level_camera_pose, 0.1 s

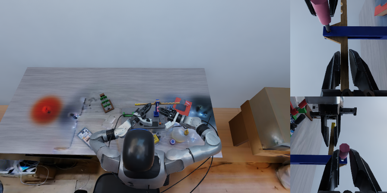R 64 834 389, -89 1 45, -1 -100 0, 15. L 11 862 432, 69 0 72, 0 100 0, 13. Camera 1049, -2 87 50, 100 2 0
R516708347411501545499400500015 L503715358569500572500600500013

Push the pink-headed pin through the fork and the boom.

R516708348411501545500400500000 L503715358569500572500600500000
